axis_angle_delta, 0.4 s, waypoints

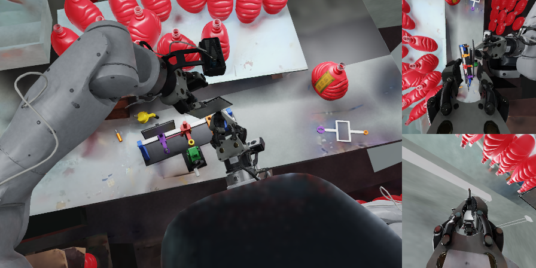R 439 -89 304, 99 3 11, 3 85 -53, 10. L 452 -37 403, -1 -57 -82, -100 5 -1, 32. Camera 163 35 1042, 31 -8 -95, -26 -97 0

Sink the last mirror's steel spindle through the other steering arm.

right position: 0.4 0.9 0.8; rotation: 0.99 -0.10 -0.06 11.7; gripper: 0.0
left position: 0.0 0.0 0.0; rotation: -0.49 0.17 -0.86 0.1; gripper: 3.3
